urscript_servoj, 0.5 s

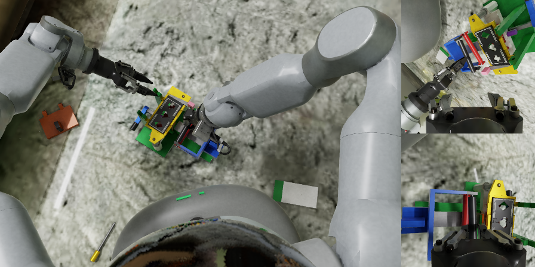R joints 30 70 -113 95 16 -15 -14, 410 -24 173, 15 31 -94, 60 73 34, 16. L joints -19 -65 95 -43 97 -13 -75, 506 57 304, -32 -74 -59, 80 12 -59, 66. Camera 115 -5 1261, 24 -5 -97, -20 -98 0
servoj([0.5256, 1.2299, -1.9673, 1.6585, 0.2773, -0.2659, -0.2403]) # right
rq_move(214) # right
servoj([-0.3309, -1.1338, 1.6608, -0.7473, 1.6978, -0.2275, -1.3027]) # left
rq_move(80) # left

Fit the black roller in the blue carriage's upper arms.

servoj([0.5166, 1.2284, -1.9672, 1.6336, 0.2783, -0.2152, -0.2469]) # right
rq_move(255) # right
rq_move(81) # left
